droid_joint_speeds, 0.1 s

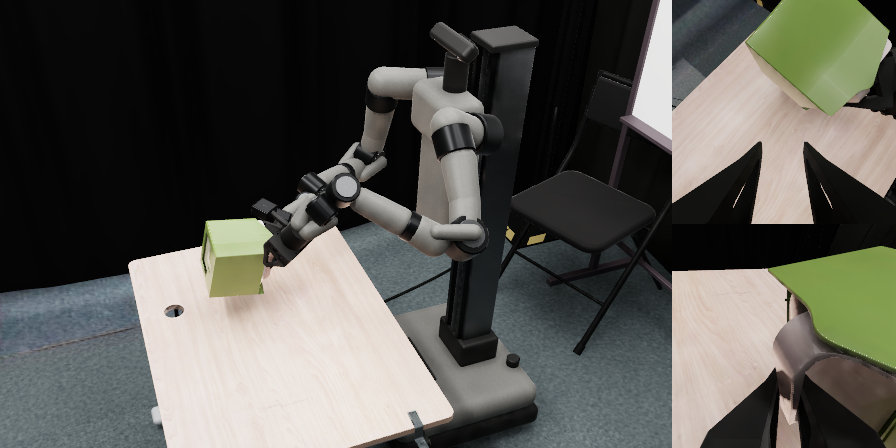R joints -1 21 -33 -120 -9 31 -24, 499 73 135, 59 71 -39, 80 -55 23, 13. L joints -21 47 -4 -127 7 70 -62, 519 194 241, 38 -47 -80, -77 -63 0, 39. Camera 846 1495 1245, -28 -77 -56, -94 34 0

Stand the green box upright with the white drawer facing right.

[-0.21, 0.08, -0.05, 0.24, -0.41, -0.32, 0.09, 1.00, 0.01, 0.01, -0.02, -0.01, 0.00, 0.00, 0.00, 0.55]
